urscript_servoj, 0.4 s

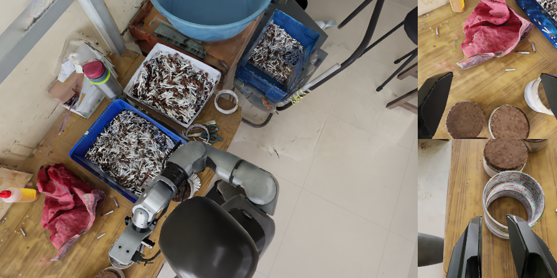R joints -94 -5 52 -3 59 66 19, 157 188 118, -17 70 -69, 97 23 -1, 21. L joints 18 80 72 3 -27 60 -84, 214 365 205, 71 -34 -62, -39 -92 4, 82. Camera 92 -36 794, 16 -20 -97, -75 -66 1
servoj([-1.6409, -0.0828, 0.9047, -0.0571, 1.0343, 1.1473, 0.3255]) # right
rq_move(191) # right
servoj([0.3069, 1.4043, 1.2635, 0.0497, -0.4757, 1.0429, -1.4576]) # left
rq_move(0) # left

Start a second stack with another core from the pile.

servoj([-1.3923, -0.3148, 0.7141, -0.4189, 1.1998, 1.3210, 0.0793]) # right
rq_move(187) # right
